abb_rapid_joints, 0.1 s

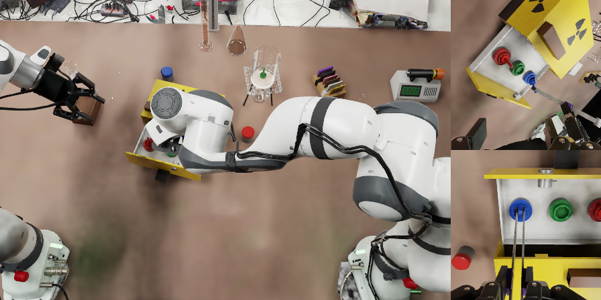R joints 75 24 -10 -99 -20 126 -90, 339 61 222, 36 -8 -93, 24 97 1, 22. L joints -22 -17 19 -148 -49 114 -4, 371 341 272, -14 -75 -64, 54 -60 59, 65. Camera -198 -30 1184, 44 -1 -90, 2 -100 2
T_ROB_R: MoveAbsJ [74.7,23.9,-9.9,-99.3,-19.7,126.0,-90.1], vmax, fine, tool0;
T_ROB_R: g_MoveTo 22.4;
T_ROB_L: MoveAbsJ [-21.6,-16.6,19.3,-148.1,-48.9,113.9,-4.0], vmax, fine, tool0;
T_ROB_L: g_MoveTo 64.7;

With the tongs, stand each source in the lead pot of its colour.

T_ROB_R: MoveAbsJ [74.7,24.5,-10.1,-99.0,-20.0,125.8,-90.1], vmax, fine, tool0;
T_ROB_R: g_MoveTo 0.0;
T_ROB_L: g_MoveTo 64.5;
